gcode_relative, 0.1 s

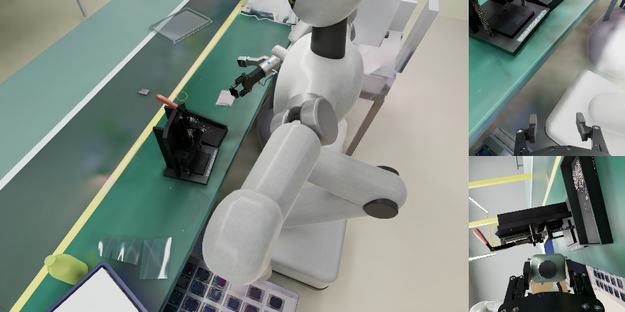R 295 -171 487, 51 84 -20, -19 -12 -97, 47. L 123 283 382, 45 -66 -60, -81 -59 4, 54. Camera 1 640 1249, 20 -54 -82, -94 -35 0

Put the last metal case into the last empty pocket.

T1 G91 G1 X-4.5 Y20.1 Z3.8 A5.1 B-1.3 C1.1 S34.7
T2 G91 G1 X10.0 Y-19.0 Z16.3 A-2.0 B-1.5 C-3.1 S54.0
